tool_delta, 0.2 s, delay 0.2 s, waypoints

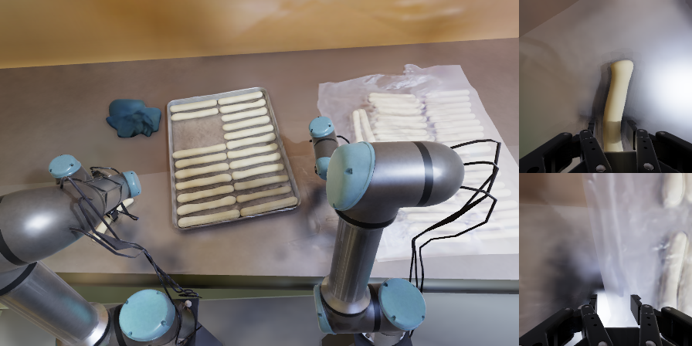R 271 1018 664, 34 94 -1, 94 -34 -1, 50. L -574 1019 519, 0 100 -1, 88 0 -47, 46. Camera 1040, -2 83 56, 100 3 0

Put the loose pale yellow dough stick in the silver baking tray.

R500501500500500500500 L500500500500500500480
